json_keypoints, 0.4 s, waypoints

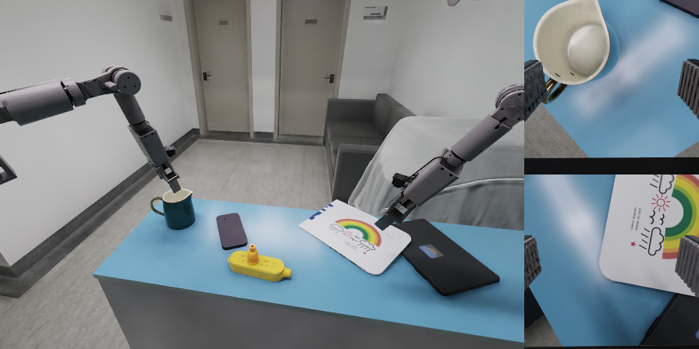R 537 -297 186, 27 33 -90, 77 -64 0, 81. L 696 282 189, 22 -13 -97, -75 -66 -8, 81. Base. Head 0 28. Camera 48 1 574, 88 1 -48, 0 -100 -1
{"right": {"points": [503.8, -337.1, 294.9, 497.8, -265.2, 186.6, 575.3, -329.3, 186.4]}, "left": {"points": [670.3, 297.5, 305.1, 658.5, 248.4, 185.2, 733.7, 314.8, 192.8]}, "base": [0.0, 0.0, 0.000], "head": [0.000, 0.491]}

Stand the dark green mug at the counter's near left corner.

{"right": {"points": [503.9, -337.2, 294.9, 497.9, -265.3, 186.6, 575.3, -329.5, 186.5]}, "left": {"points": [670.3, 297.5, 305.1, 658.5, 248.3, 185.2, 733.8, 314.6, 192.8]}, "base": [20.4, -1.8, 0.009]}
